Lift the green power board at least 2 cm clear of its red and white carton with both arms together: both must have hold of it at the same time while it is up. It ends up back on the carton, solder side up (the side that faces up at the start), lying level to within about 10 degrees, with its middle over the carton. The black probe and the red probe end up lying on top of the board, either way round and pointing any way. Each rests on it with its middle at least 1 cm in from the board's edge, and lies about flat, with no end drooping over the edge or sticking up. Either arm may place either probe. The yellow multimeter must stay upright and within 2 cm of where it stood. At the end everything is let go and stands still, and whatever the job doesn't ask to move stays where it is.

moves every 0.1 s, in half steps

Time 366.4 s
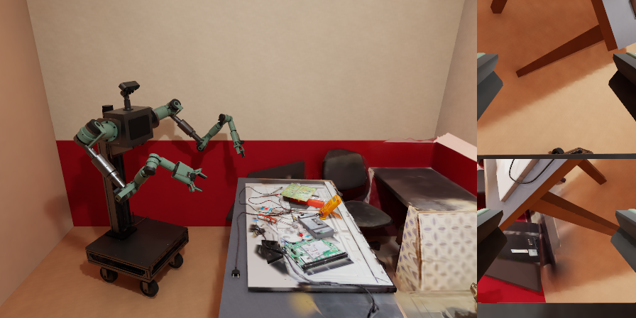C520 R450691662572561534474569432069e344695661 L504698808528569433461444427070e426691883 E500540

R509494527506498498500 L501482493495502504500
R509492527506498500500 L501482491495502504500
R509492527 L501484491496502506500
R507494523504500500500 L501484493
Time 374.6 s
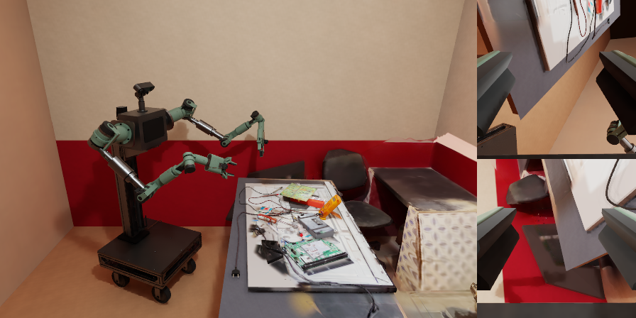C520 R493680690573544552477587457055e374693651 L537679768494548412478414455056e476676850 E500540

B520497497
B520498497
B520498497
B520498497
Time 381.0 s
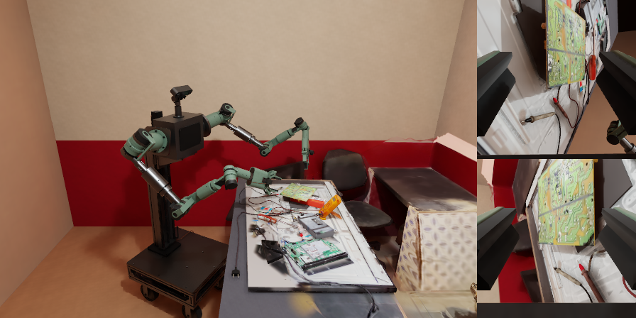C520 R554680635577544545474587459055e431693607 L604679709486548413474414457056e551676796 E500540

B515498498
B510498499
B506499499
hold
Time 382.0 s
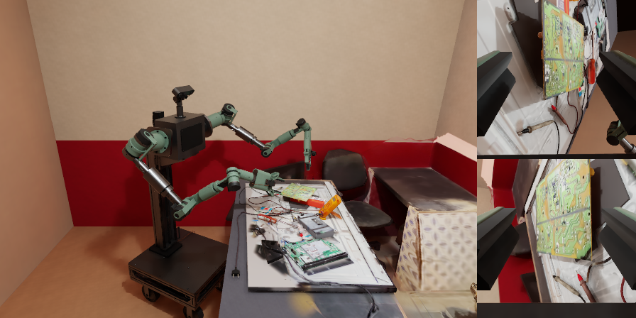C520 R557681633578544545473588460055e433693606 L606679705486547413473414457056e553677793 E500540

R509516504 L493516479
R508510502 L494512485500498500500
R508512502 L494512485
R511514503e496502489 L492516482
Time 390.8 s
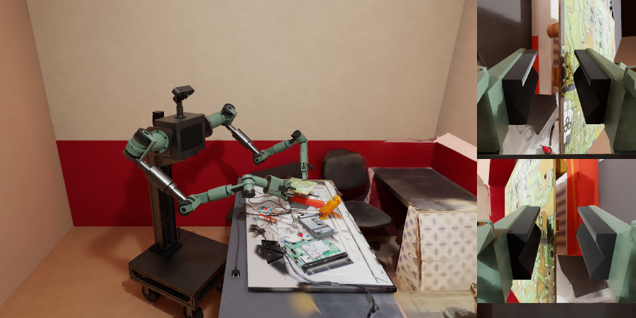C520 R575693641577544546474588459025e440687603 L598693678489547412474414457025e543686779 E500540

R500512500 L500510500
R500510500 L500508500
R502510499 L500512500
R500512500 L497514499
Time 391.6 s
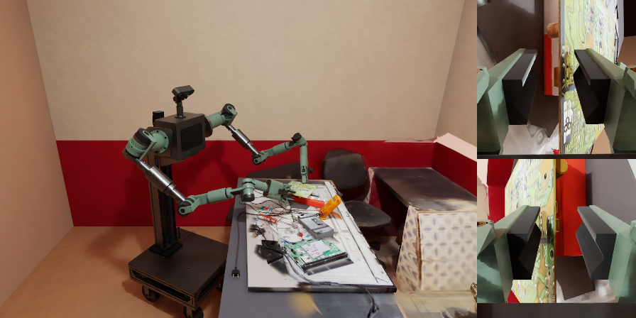C520 R575698641577544546474588459025e438689603 L598698678489547412474414457025e542687779 E500540

R500506500 L500508500
R500506500 L500506500
R500506500 L500506500
R500506500 L499506498
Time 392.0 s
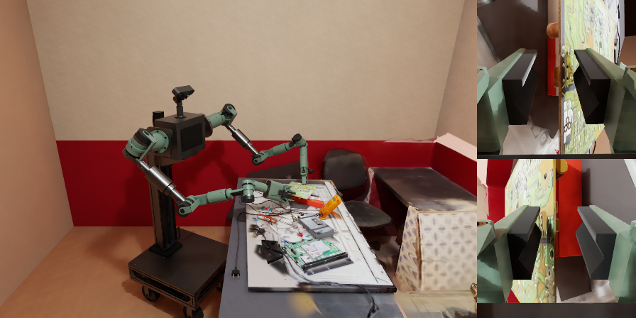C520 R575700641577544546474588459025e438689603 L598700678489547413474414457025e541688779 E500540

R500508500 L500506500
R500508500 L500508500
R500506500 L500506500
R500506500 L500506500
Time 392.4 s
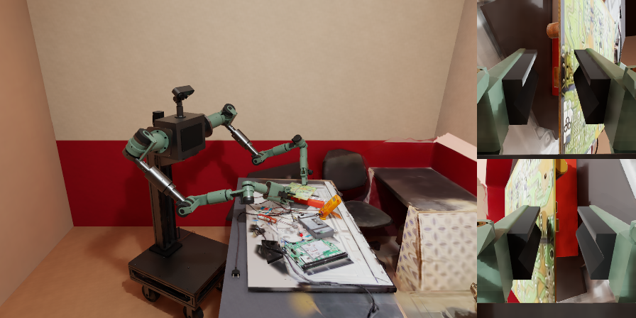C520 R575701641577544546474588459025e437690604 L598701678489547413474414457025e541688779 E500540

R500506500 L500506500
R500506500 L500506500
R500506500 L500506500
R500504500500500500527 L500504500500500500528
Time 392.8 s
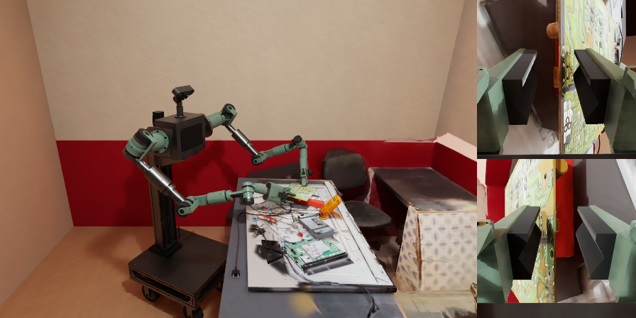C520 R575702641577544546474588459027e437690604 L598702678489547412474414457027e541688779 E500540

R500500500500500500527 L499500498500500500528
R500500500500500500521 L499500498500500500522
R500500500500500500505 L500500500500500500505
hold
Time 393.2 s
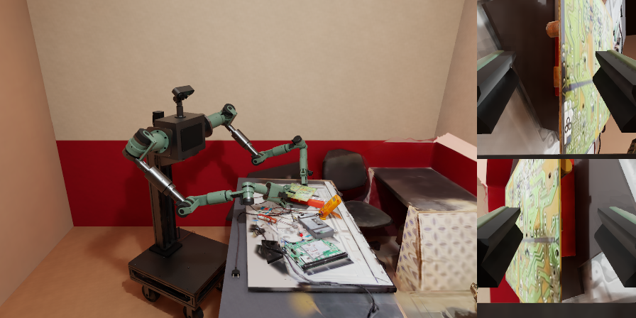C520 R575702641577544547474588460050e437690604 L597702677489547412474414457052e541688779 E500540

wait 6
R495496496 L501494511
R489494493 L503488521
R486492492 L502486524
R486494492 L505486525
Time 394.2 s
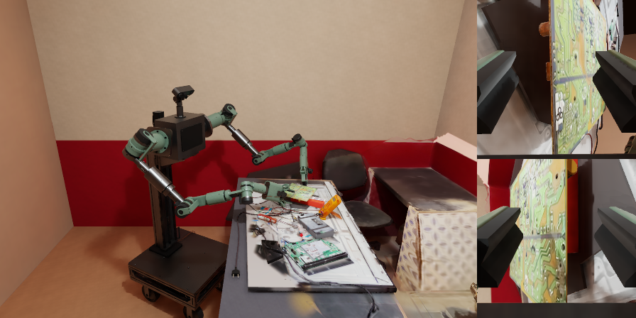C520 R573700640577543547475588459050e436691603 L598699680488546412473413458052e541688781 E500540

R492496493 L504490519
R492494493 L502486515503498501500
R486492492 L502478515504496500500
R485492490 L503476514506498499500
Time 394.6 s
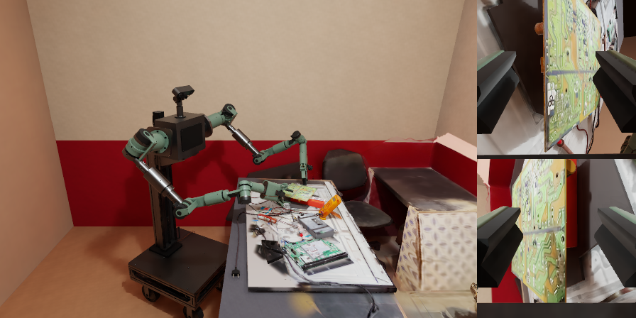C520 R571699639577543547476588459050e434692602 L598696684490548413474414456052e542687783 E500540

R488494491 L503478514506498499500
R488492491 L503476514506496499500
R485492490 L502476515504496500500
R485492490 L502476515504498500500
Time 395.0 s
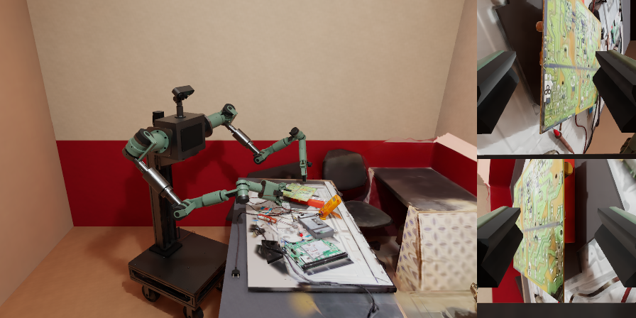C520 R568697637577543547475588459050e433693600 L598692687491552415476416451052e544686784 E500540

R492496493 L503484510
R490494490 L498484504506496499500
R483488487 L489482501511492499500
R481488483 L489482501512492498500
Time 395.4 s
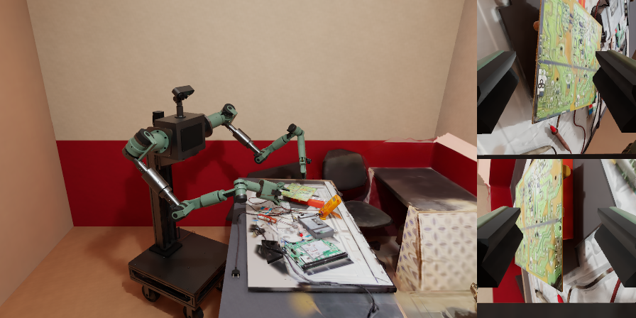C520 R565695635577543547475588459050e431694599 L598688689496557418478420445052e545685784 E500540

R481488483 L489482501511494499500
R481488483 L489480501511494499500
R483488482 L485488497511494499500
R483488482 L480496493511494499500
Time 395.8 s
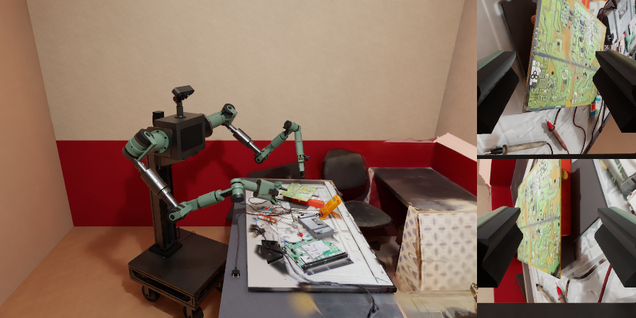C520 R561693631577543547475588459050e429694596 L595685689500564423480425437052e546683782 E500540

R483488482 L476502491512492498500
R483488482 L476500491512494498500
R481488483 L477500492511494499500
R489492488 L488500495506496499500
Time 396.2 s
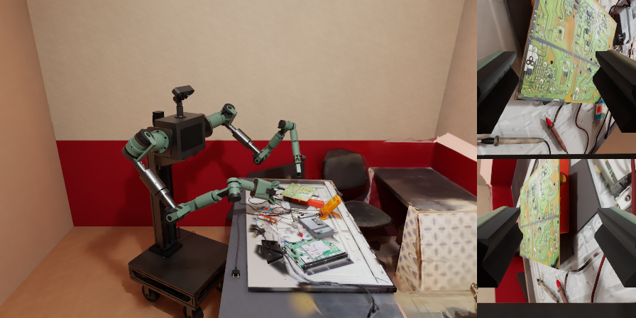C520 R557690627577543546475588459050e427695593 L590686687505570429483430431052e545683778 E500540

R489492488 L487500494507496501495
R485490486 L479502491512494500495
R483488482 L476500491511494499500
R481486483 L476500491511494499500
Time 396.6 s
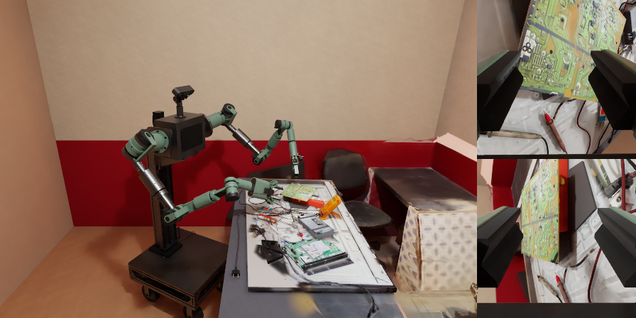C520 R554688624577543547475588459050e426695591 L586686686508575435486436425046e545682775 E500540

R481488483 L476502491511494499500
R489494488 L487500494506496499500
R490492487 L487500494506496499500
R484488484 L480502493511494499500
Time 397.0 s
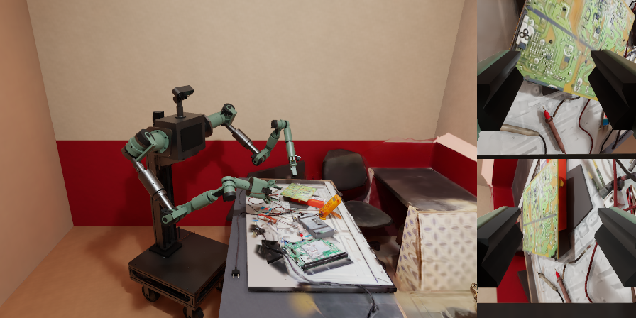C520 R551686621577543547475588459050e424695588 L582687684511579440489441420046e544681771 E500540

R481488483 L476502491511494499500
R481488483 L476500491511492499500
R483488482 L476502491512492500500
R491494489 L485500495506498499500
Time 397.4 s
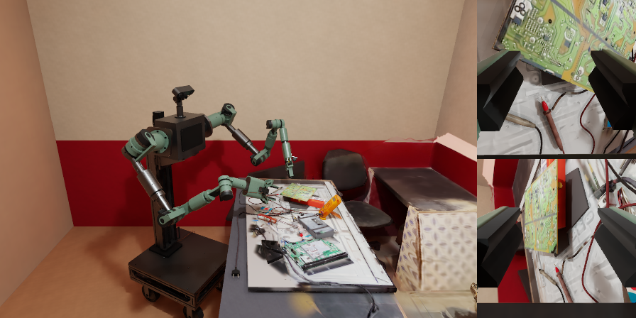C520 R547684618577543546475588459050e423695585 L577687682514584447494447415046e544679765 E500540

R490494490 L485498495506498499500
R482488485 L479502491511492499500
R483486482 L476502491512492498500
R483488482 L476500491512494500500
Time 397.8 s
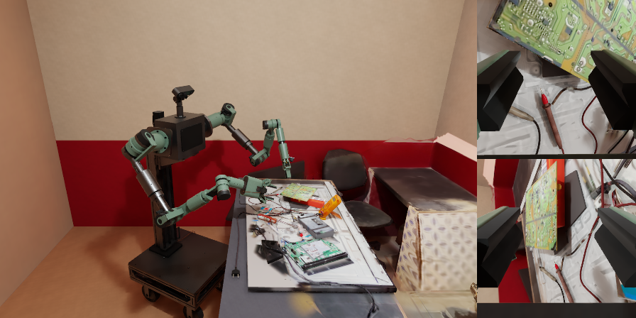C520 R544682615577543547475588459050e421695583 L573688681517587454497454411046e543678759 E500540

R481488483 L476500491512494500500
R489492488 L487500494506496499500
R497498495 L487500494506496499494
L477502492511494499494
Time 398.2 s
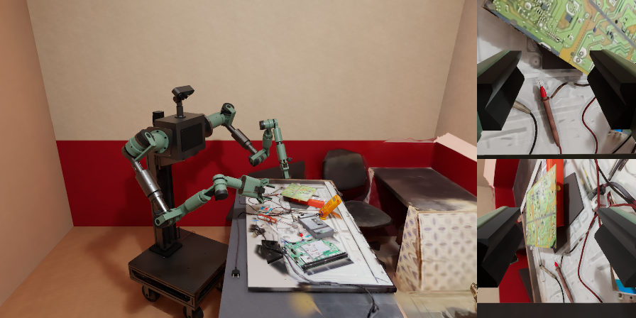C520 R542680613577543546475588459050e420695582 L569688679519590461501460408042e541675754 E500540

L472500488512494498500
L473500490513492499500
L479500491512494500500
L478500490509494499500
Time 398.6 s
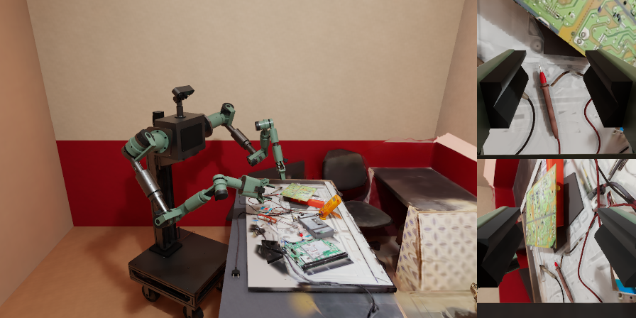C520 R542680613577543546475588459050e420695582 L564689677521593470506468405039e539672746 E500540

L476500491511492499500
L473502490512494498500
L473500490512494500500e498476476
L477500492512494500500e503476482
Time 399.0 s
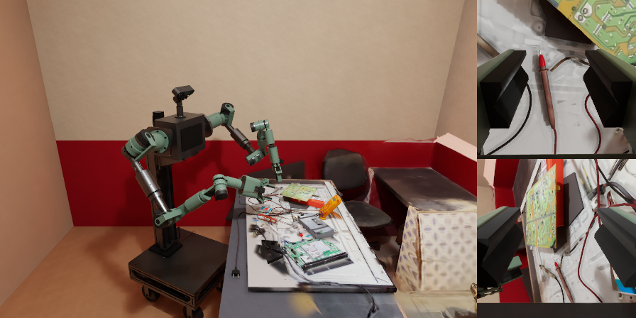C520 R542680613577543546475588459050e420695582 L558689675523595480511477403039e536669740 E500540

L480500493511494499500
L479500491511494499500
L479500491511494499500
L480500493509494499500e501478486
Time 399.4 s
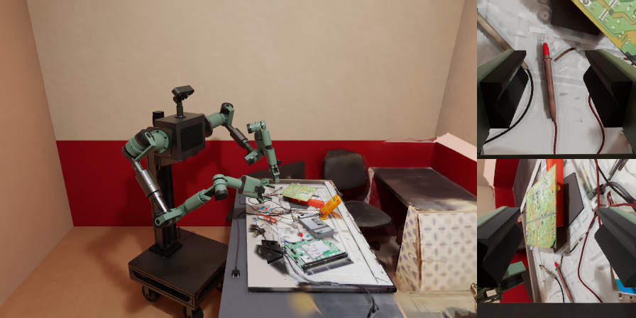C520 R542680613577543546475588459050e420695582 L553690673525596489516485403039e534665735 E500540

L482500492506496499500e508476491
L487500494506496499500
L491500496506496499500
L488498495506498499495
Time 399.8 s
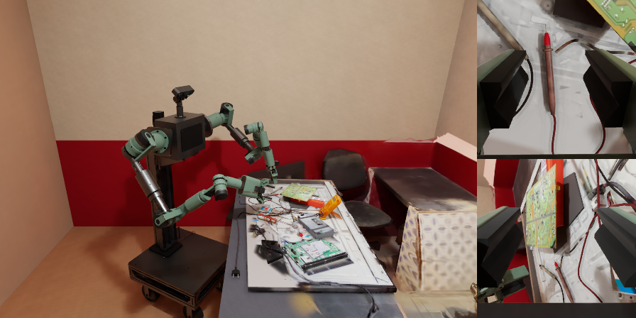C520 R542680613577543546475588459050e420695582 L551690672525597494519489402039e534661732 E500540

L488500495504498500495e509478495
L489500497504496500500e513476499
L493498500
L493498495504498500500
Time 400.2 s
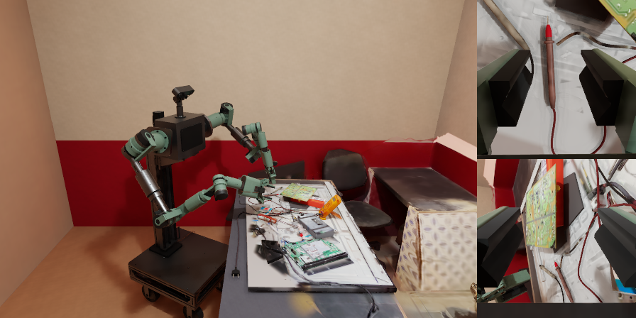C520 R542680613577543546475588459050e420695582 L549690671526597498521492403034e535658731 E500540

L494500497
L492500498503498501500e508482498
L492500498504498500500e512478498
L495498496
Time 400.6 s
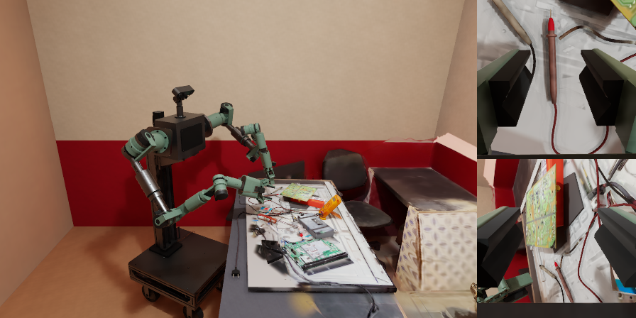C520 R542680613577543546475588459050e420695582 L547691671526597501522495403034e536656730 E500540

L494498497503498501500
L492500498504496500500
L494500497e507480496
L494500497503498501500e512478500
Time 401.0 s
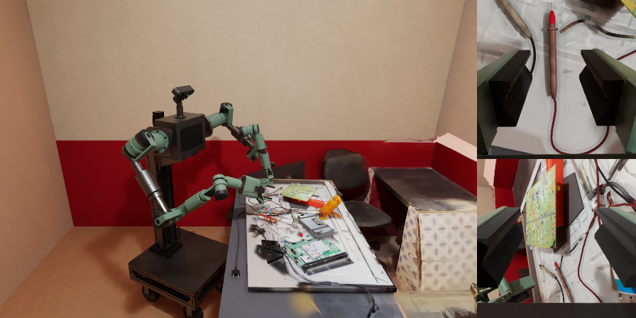C520 R542680613577543546475588459050e420695582 L545691670526597504524498403034e535653728 E500540

L495498499
L495498499503498498500
L495500499
hold
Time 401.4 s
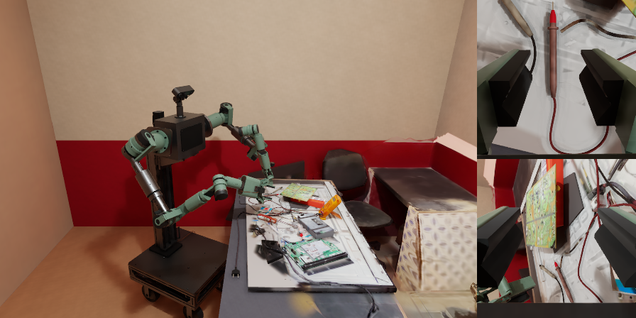C520 R542680613577543546475588459050e420695582 L544691670526596506526499403034e536651727 E500540

Le509488504
Le509488504
hold
hold
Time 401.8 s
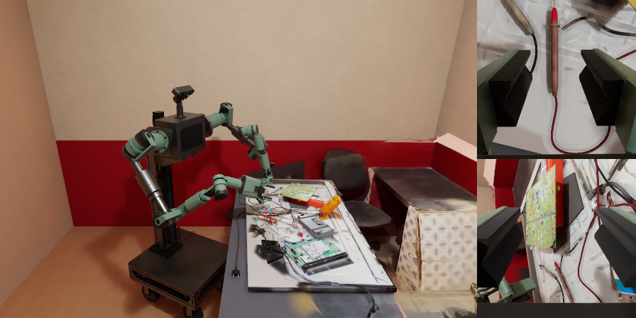C520 R542680613577543546475588459050e420695582 L544691670526596506526500403034e536650728 E500540

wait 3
L500510500
L500522500
L500524500
L501526502501502502500
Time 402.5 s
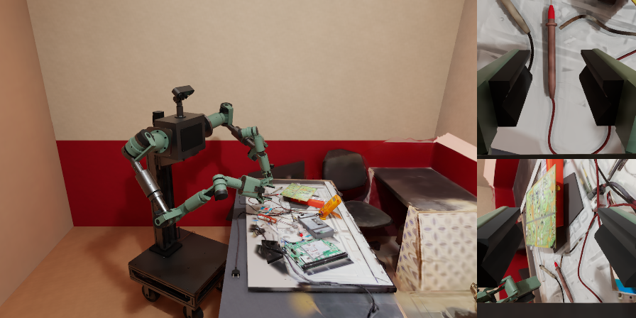C520 R542680613577543546475588459050e420695582 L544694669526596506525499403034e536652728 E500540

L501528502e512502514
L501526502e512500514
L501522502
L501522502
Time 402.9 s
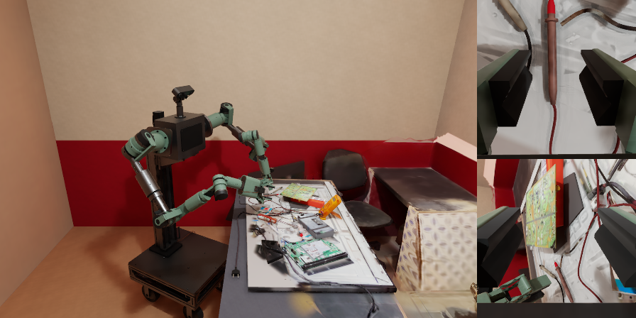C520 R542680613577543546475588459050e420695582 L544700669526596506524499403034e538653731 E500540

L501512502
L501510502
L503514501e510496510
L505516501e513494511
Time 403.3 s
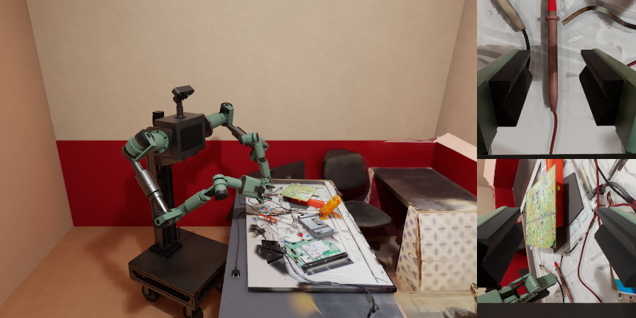C520 R542680613577543546475588459050e420695582 L545703670526596506525499403034e539654732 E500540

L505512501
L503512501
L503512501
L503510501
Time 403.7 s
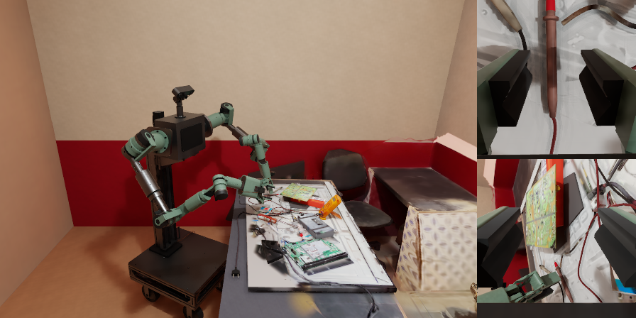C520 R542680613577543546475588459050e420695582 L545705669526596506524499403034e539655733 E500540

L503504501
L501504502
L501508502e510492506
L503508501e511490507
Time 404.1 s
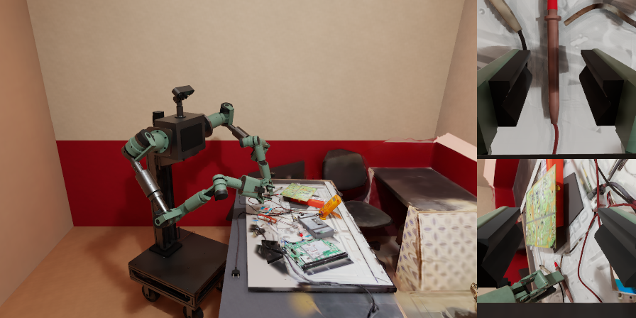C520 R542680613577543546475588459050e420695582 L546707670526596506525500403034e540655734 E500540

L504506500
L503506501
L501506502
L501506502
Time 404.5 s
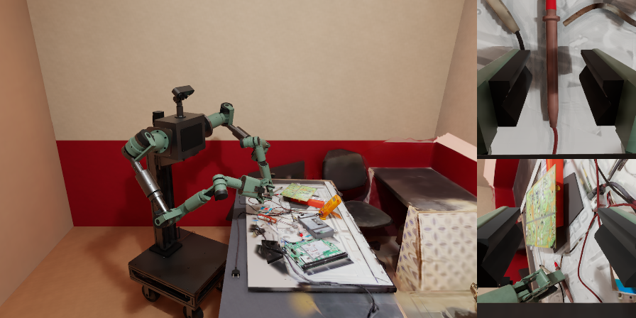C520 R542680613577543546475588459050e420695582 L546708670526596506524499403034e541655735 E500540

L503506501
L503506501
L500504500
L500504500e509490504
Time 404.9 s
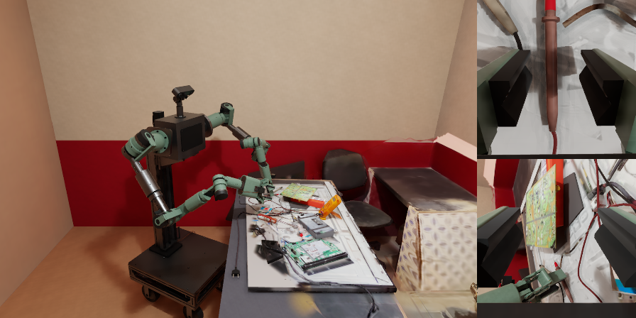C520 R542680613577543546475588459050e420695582 L546710670526596506525499403034e541655735 E500540

L503506501e510490506
L503504501
L500502500500500500466
L500500500500500500466
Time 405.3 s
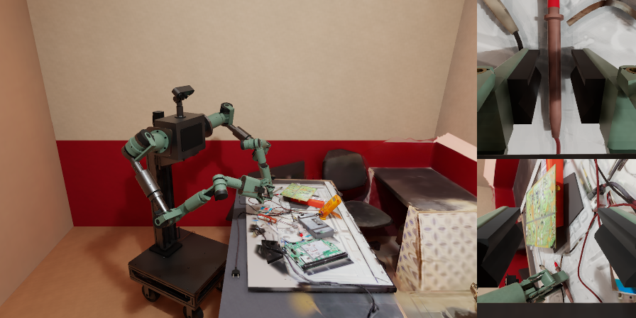C520 R542680613577543546475588459050e420695582 L546711670526596506524500403015e542654736 E500540

L500500500500500500479
L500500500500500500493
L500500500500500500493
L500498500500500500493
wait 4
L506472499500506500493
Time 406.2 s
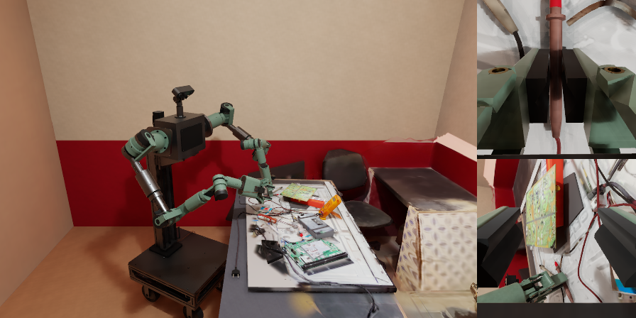C520 R542680613577543546475588459050e420695582 L546710670526596506524500403008e542653735 E500540

L513446495500510500493
L521422488499512498493
L525404488499518498493
L525436488500518500493
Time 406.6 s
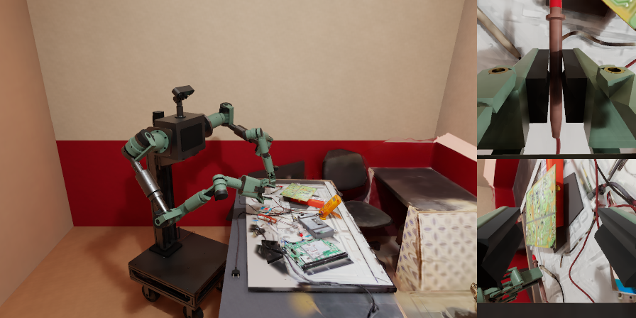C520 R542680613577543546475588459050e420695582 L551694668527596502512499401008e545644734 E500540

L525476488500516500493
L524488489500516500493
L524488489500516500493
L514492492500510500493
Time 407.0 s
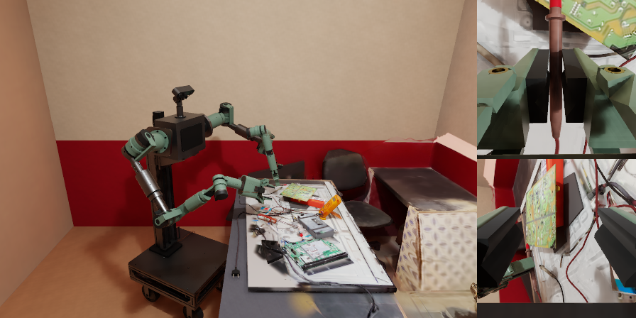C520 R542680613577543546475588459050e420695582 L556692666527596500500500400008e547640735 E500540

L514496492500510500493
L522498490500516500493
L526498490498516501493
L524498489498516501493
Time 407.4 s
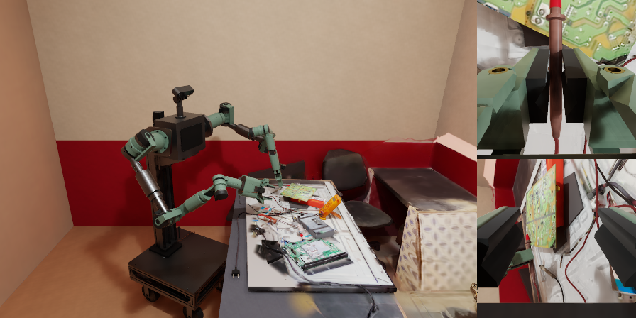C520 R542680613577543546475588459050e420695582 L560692664526596497489500401008e549639737 E500540

L524498489500516500493
L525498488500516500493
L525498488499516498493
L524498489499516498493e502502503
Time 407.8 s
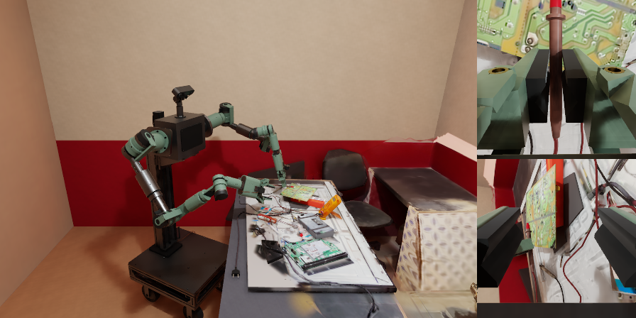C520 R542680613577543546475588459050e420695582 L566691661526596493475500403008e551638738 E500540

L524500489500516500493
L523500487500516500493
L524498489500518500493
L524498489500516500493
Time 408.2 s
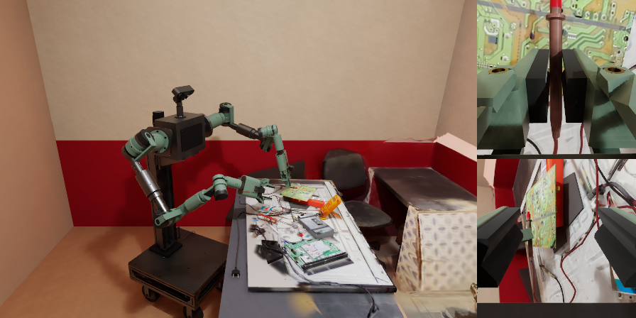C520 R542680613577543546475588459050e420695582 L571692659525596490463500407008e552637739 E500540

L524498489500516500493
L524498489500516500493
L524498489500514500493
L520498491500514500493
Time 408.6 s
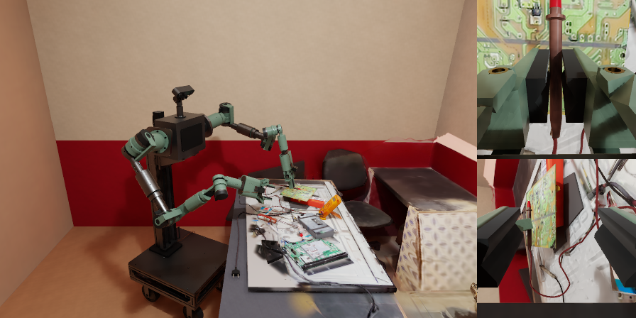C520 R542680613577543546475588459050e420695582 L576691656524596487451500413008e552635739 E500540

L515498494500510500493
L512502493500508500493
L512506493500510500493
L512506493498510501493
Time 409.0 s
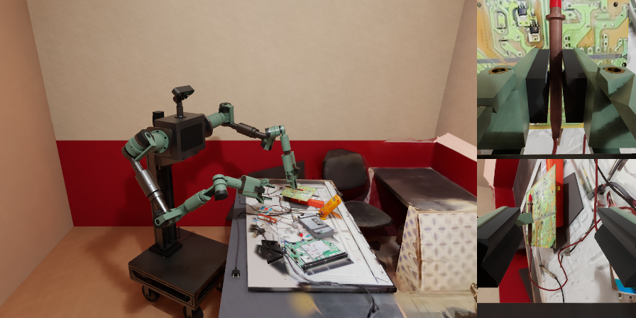C520 R542680613577543546475588459050e420695582 L579692655523596485445500417008e553635740 E500540

L513504495498508501493
L511504496500506500493
L509504495500506500493
L507504496500506500493
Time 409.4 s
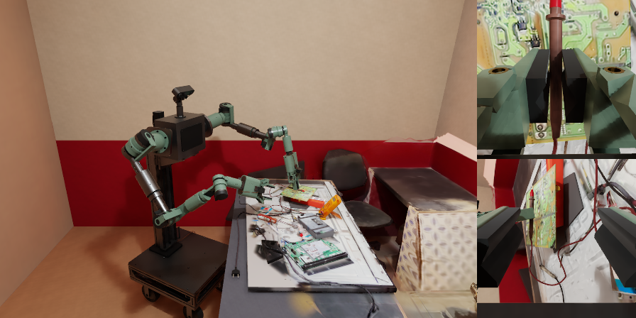C520 R542680613577543546475588459050e420695582 L581693654522596484440500420008e553634740 E500540

L505502497500504500493
L503504498
L502506499
L500506500
